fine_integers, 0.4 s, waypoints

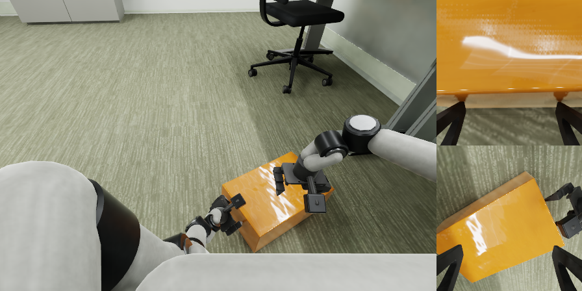R 405 -166 385, 1 2 -100, 0 100 2, 89. L 485 -17 110, 45 -57 -69, -86 -49 -16, 89. Base. Camera 63 59 908, 71 -1 -70, 0 -100 2
40536,-16641,38523,46,31281,313,8945,48464,-1715,10967,22597,-14197,10829,8890,0,0,0

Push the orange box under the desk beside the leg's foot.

40536,-16641,38523,94,31258,213,8932,50043,-2422,10992,22382,-14391,10878,8890,-82,-110,5
